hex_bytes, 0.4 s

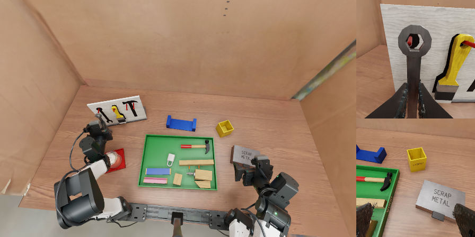R 309 675 148, -6 57 82, 100 -1 8, 96. L -396 720 362, -19 18 97, 98 -1 19, 15. Camera 881, 1 87 48, 100 -1 0

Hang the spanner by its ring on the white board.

8008008008008008000007FB801802801800807FFF
